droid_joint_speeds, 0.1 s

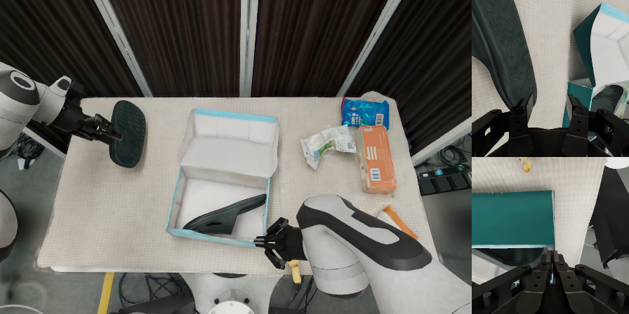R joints 43 -13 -27 -170 82 143 -12, 281 -59 119, 3 71 -70, -100 4 0, 1. L joints 25 22 3 -111 -34 108 -1, 521 396 168, -3 -60 -80, 4 -80 59, 44. Camera 189 -9 903, 39 5 -92, 11 -99 -1

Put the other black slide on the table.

[0.00, 0.00, 0.00, 0.00, 0.00, 0.00, 0.00, 1.00, -0.31, -0.71, -0.22, -0.78, 0.15, 0.55, 0.25, 0.48]
